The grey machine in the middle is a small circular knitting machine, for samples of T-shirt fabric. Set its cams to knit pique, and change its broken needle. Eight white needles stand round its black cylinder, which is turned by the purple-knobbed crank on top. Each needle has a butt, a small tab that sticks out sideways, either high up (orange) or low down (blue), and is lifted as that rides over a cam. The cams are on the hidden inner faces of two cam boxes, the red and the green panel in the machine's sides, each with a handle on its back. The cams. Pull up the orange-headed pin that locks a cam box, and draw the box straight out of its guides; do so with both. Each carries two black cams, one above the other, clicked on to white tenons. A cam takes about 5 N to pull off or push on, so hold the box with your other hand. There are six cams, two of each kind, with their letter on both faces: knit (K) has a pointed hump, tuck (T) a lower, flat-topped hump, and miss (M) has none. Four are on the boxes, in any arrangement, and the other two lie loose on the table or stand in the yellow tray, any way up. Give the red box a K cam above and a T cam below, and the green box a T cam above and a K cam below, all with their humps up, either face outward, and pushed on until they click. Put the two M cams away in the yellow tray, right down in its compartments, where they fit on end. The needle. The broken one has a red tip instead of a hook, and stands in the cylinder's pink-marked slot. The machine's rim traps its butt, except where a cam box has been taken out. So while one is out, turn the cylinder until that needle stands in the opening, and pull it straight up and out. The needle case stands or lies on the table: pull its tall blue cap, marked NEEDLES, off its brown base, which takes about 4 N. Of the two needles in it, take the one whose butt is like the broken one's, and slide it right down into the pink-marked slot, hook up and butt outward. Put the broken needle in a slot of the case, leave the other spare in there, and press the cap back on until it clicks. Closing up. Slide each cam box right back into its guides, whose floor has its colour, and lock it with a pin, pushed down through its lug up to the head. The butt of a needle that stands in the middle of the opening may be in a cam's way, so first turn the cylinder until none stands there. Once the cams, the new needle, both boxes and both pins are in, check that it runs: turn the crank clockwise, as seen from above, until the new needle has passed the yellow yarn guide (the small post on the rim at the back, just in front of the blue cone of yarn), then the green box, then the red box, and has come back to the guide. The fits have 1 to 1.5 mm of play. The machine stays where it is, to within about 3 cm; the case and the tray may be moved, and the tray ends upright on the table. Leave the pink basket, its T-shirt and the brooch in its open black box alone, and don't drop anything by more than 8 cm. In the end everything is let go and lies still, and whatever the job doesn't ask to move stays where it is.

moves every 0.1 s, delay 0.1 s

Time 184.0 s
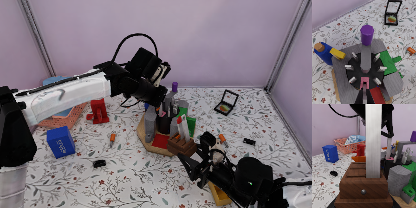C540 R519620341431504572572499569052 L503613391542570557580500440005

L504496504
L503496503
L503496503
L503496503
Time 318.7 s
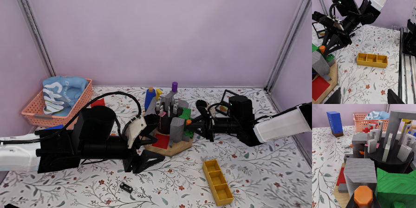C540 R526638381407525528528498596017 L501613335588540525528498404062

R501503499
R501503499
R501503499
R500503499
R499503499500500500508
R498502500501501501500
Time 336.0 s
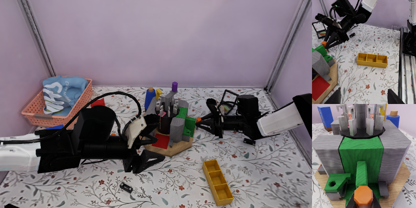C540 R540646391408527529531502595017 L501613335588540525528498404062

R507462478497500500490
R499448480501501500490
R485458482501501500490
R473473482499501498490
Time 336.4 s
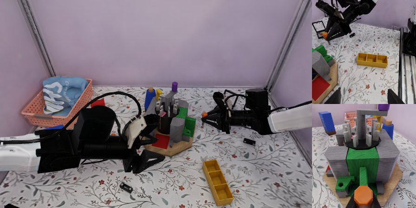C540 R541631388409526532532498595017 L501613335588540525528498404062

R462486483498499498490
R458489485499498499490
R471492491
R483498496501500501490
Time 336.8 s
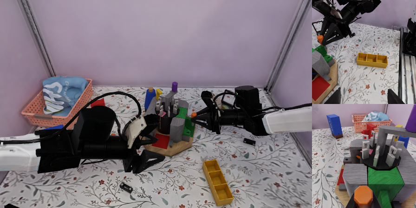C540 R527629382408528526527498596017 L501613335588540525528498404062

R496509500499502500490
R502518501497502499490
R503518500496502499490
R504515499497502500490
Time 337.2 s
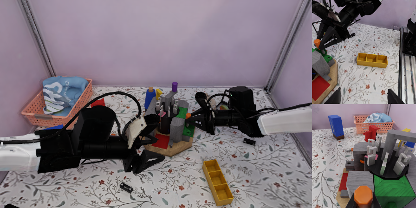C540 R525631382408528527527498596017 L501613335588540525528498404062

R504509498
R504507497
R504507497
R504508497497501500490
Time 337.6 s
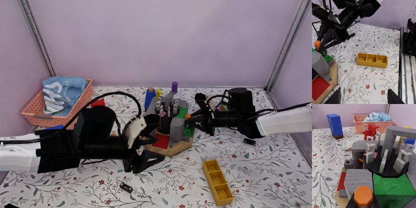C540 R525632382408527528528498596017 L501613335588540525528498404062

R504507497497501499490
R502504498
R501502499
hold
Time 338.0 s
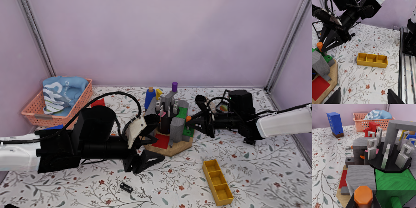C540 R526633381408529527529500596017 L501613335588540525528498404062

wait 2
R502503500
R504507501500500498490
R504508502
R504509503
R503511502
R503512502
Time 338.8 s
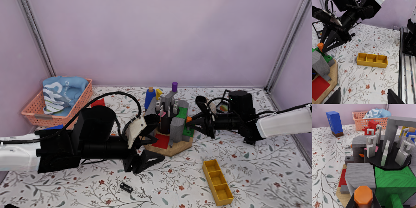C540 R526635381408529528529500596017 L501613335588540525528498404062

R502512501
R502512500501500499490
R502508501
R502504502
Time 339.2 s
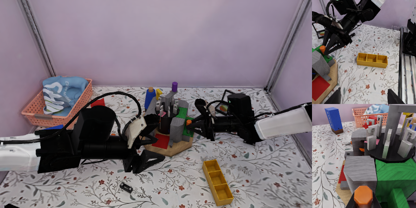C540 R527638381409530527529502596017 L501613335588540525528498404062

R502504502
R502504502
R502504501
R502504501
R502503501
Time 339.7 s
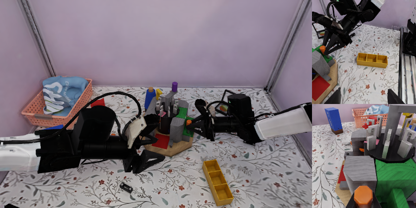C540 R527638381409530527529501596017 L501613335588540525528498404062

R502503501
hold
hold
hold
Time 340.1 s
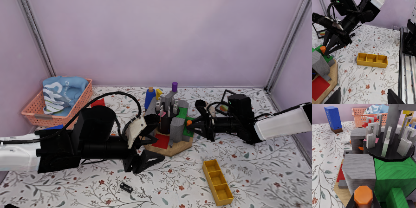C540 R527639381409530528529500596017 L501613335588540525528498404062

hold
R499500500501500500508
R497500499501499501500
R497504499
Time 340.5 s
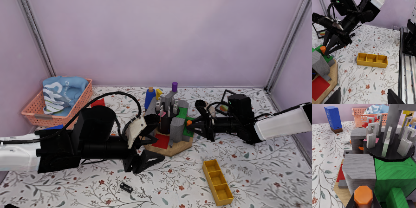C540 R527639381409530528529500596018 L501613335588540525528498404062

R498507499
R498511499
R498509500
R499509499
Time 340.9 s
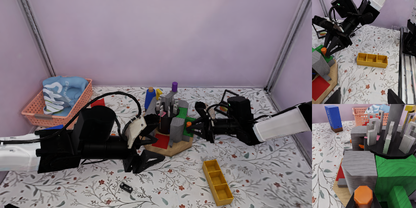C540 R527641381408529527528499596018 L501613335588540525528498404062

R499510499
R500511499
R500512499498501499500
R501512498497501498500
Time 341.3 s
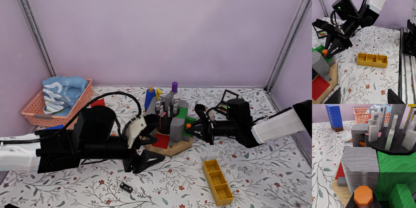C540 R527643381408528527527498596018 L501613335588540525528498404062

R501511498497501498500
R501509498497501498500
R501509498497501498500
R501508498497501498500
R501508498497501498500
R501508498497501498500
R501508498497501498500
R501508498497501499500
R501507498497501499500
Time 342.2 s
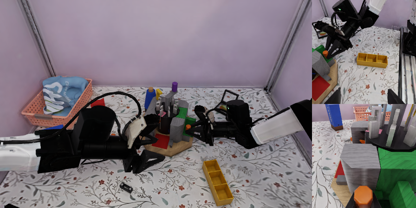C540 R527644381408529527528498596018 L501613335588540525528498404062

R501506498497501499500
R501505498
R501504498
R501503498
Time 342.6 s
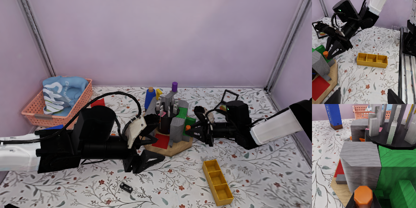C540 R526645381408529527528498596018 L501613335588540525528498404062

R501503498498500499518 L493508528498487500471
R501503498498500499518 L486515555496474500471
R510503491496498499512 L477524574495465501482
R519500486496496499500 L471529582494461502500
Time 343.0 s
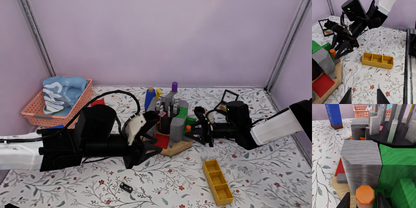C540 R527645381408530527528499596035 L498617345582543537543497410034

R528495488497499499500 L465527577495462501500
R529482493501500501500 L462525573497462500500
R513464501509498505500 L457522570498462499500
R501457505514496507500 L453522568499462499500
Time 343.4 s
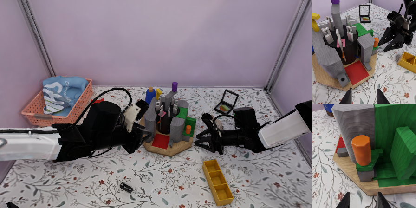C540 R538652377412539528534510594035 L488627366562549561572495431034

R493462503513494506500 L447522564499462499500
R492468502512494506500 L443521561500462499500
R492468502511494506500 L439520556501462499500
R492467503512495506500 L437520553502462499500
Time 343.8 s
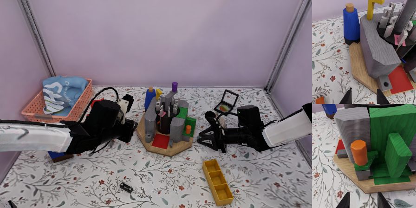C540 R538651377412538528533509594035 L473636384537552577591496460034

R492469504511495506500 L433519548503462499500
R494474505510497504500 L430519545504461499500
R495484505507498503500 L430517540505463499500
R497491505504499501500 L431516536506465500500
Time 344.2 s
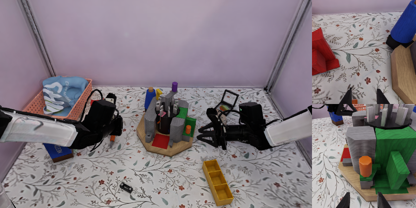C540 R537644377409532527529503596035 L453645397507553585600498493034

R498495505 L442518535504473501500
R500499504 L453520535502480501500
R500502502 L472511527503487500500
R501504500 L486501518504492499500
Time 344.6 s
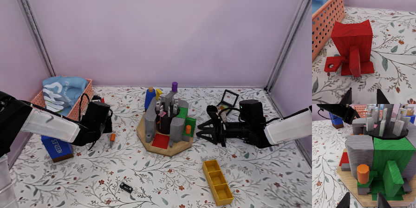C540 R536642379409530527529500596035 L438655406487554583599501515034

R500504500 L495492510505495499500
R501504500 L497489508505496499500
R501504500 L498490507504497499500
R501503500 L498491506503497499500
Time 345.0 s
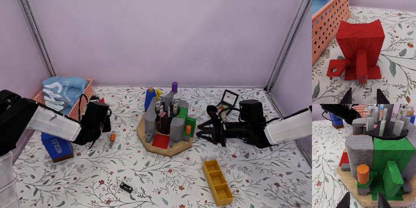C540 R536642379409530527529500596035 L437655407486553584599501516034

R501503500 L498492505503497499500
R501503500 L498495504
R500503500 L498498501
R500503500
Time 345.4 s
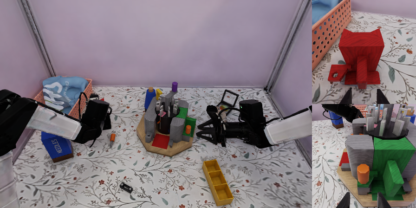C540 R536642378409530527529500596035 L437652408484550585598499519034

R500503500
R501502501
R501502501
R500502501
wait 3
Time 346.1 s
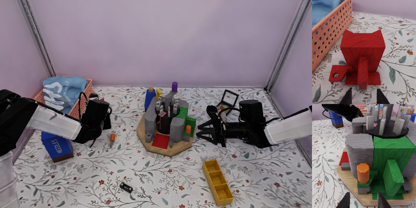C540 R537643379409531527529500596035 L437652408484550585598499519034

hold
L498505509
L498509518500501501500
L496512523
L496514522
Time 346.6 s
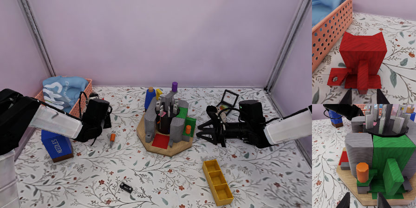C540 R537643379409531527529501596035 L436654412482550585598499521034

L497512518
L499510517500503501500
L501506512
L502503508500503500500
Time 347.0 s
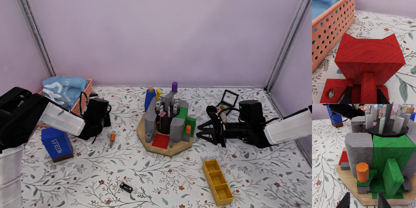C540 R537643379409531527529501596035 L434658416481550584597499522034

L503501503499503500500
L504500503500503500500
L503500502499503501500
L503501501499503501500
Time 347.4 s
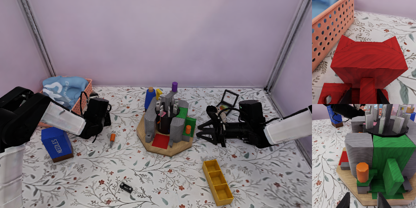C540 R537643379409531527529501596035 L434658417481550585598499522034

L502501501499503501500
L502501501
hold
hold
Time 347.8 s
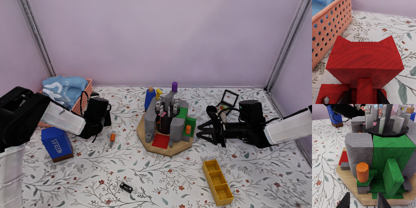C540 R537643379409531527529501596035 L435658418483550585598499520034

hold
hold
hold
L499501499500500500466
